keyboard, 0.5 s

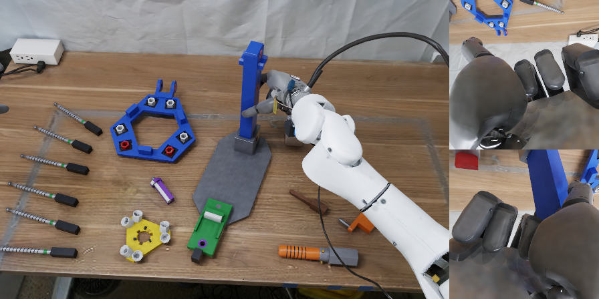R 69 688 666, -48 85 21, -35 3 -94, 56, tips -36 -134 237, -33 -201 239, -7 -141 131, 15 -145 126, 32 -144 124. L -425 543 556, 50 81 30, -36 -12 93, 88, tips -59 113 238, -60 214 237, -18 134 146, 1 139 144, 16 150 121. Camera 853, 0 79 61, 100 -1 0

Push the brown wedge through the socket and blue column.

R> d10 r17 s5 z2 L> z2
